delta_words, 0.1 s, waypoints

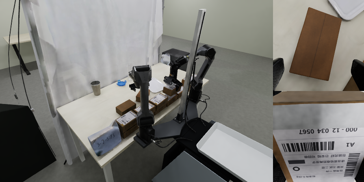R 302 674 1046, 11 98 14, -69 -2 72, 78. L 37 690 1041, 22 87 44, 97 -18 -14, 98. Camera 815, 0 56 83, 100 0 0

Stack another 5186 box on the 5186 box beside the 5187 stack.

R left 7 down 9 away 3 tipaway 2 cw 1 tipright 3 close 11 L right 13 down 15 away 27 tipaway 5 cw 13 tipleft 10 open 2
